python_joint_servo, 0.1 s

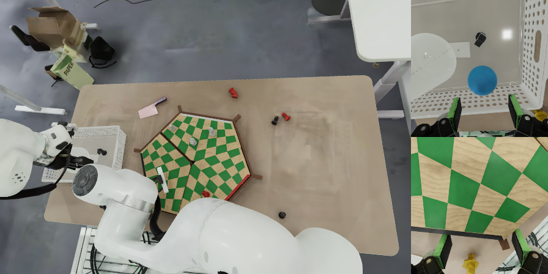R joints 21 36 47 -93 -29 117 134, 359 163 47, 0 0 -100, -85 -52 0, 82. L joints -3 -14 2 -140 1 126 0, 450 399 102, 0 0 -100, 0 -100 0, 67. Camera 296 -200 853, 33 21 -92, 8 -98 -19
right.servo_j([0.358, 0.632, 0.825, -1.624, -0.499, 2.043, 2.335])
right.gripper.move(0.082)
left.servo_j([-0.057, -0.245, 0.037, -2.435, 0.013, 2.197, 0.003])
left.gripper.move(0.067)

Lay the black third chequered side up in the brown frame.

right.servo_j([0.353, 0.635, 0.824, -1.619, -0.497, 2.039, 2.325])
